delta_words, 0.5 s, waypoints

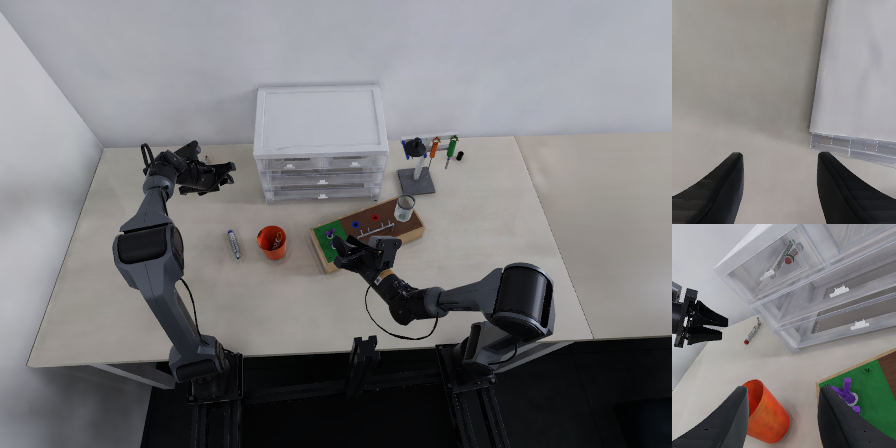R 29 807 417, -57 22 79, 71 61 35, 38. L -302 853 618, 30 85 44, 89 -42 20, 41. Camera 990, 1 87 50, 100 -1 0

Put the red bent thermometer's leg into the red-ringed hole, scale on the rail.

R right 1 up 55 tipnear 10 ccw 4 tipleft 23 close 1 L left 92 down 54 away 73 tipaway 6 cw 12 tipleft 20 close 6
